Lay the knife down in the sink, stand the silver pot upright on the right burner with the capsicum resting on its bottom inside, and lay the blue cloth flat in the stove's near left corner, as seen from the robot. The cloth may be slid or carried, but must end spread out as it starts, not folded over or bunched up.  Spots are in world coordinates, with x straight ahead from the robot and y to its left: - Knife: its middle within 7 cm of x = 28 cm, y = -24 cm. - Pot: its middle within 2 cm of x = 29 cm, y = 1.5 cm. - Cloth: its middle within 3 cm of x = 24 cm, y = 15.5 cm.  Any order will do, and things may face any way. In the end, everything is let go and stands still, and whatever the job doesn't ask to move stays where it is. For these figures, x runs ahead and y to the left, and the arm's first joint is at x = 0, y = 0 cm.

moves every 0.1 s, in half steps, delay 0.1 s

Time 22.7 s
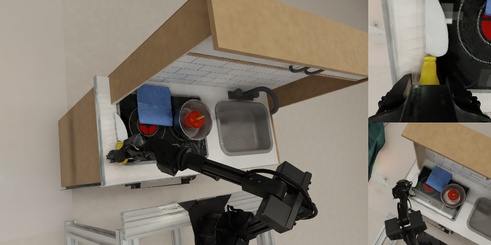C554 R570675274502600501401502484047

R498518506502502501488
R498518506502502501488
R496520502500502503488
R499514502502500501488
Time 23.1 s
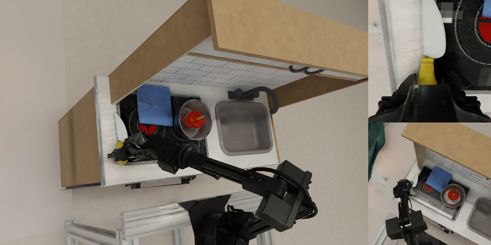C554 R571675275502600501401502484034

R499514502502500501488
R497516500502500501488
R497516498502500501488
R496514499500500503494
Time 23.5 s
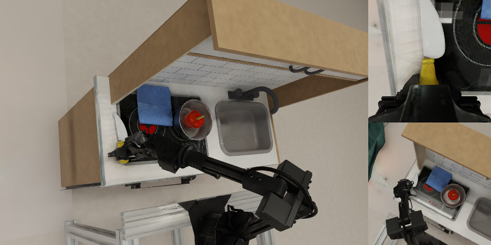C554 R571675275502600501401502485027

R497516500500500503494
R498496499502500501494
R497476500502500501504
R496462499
R498452499
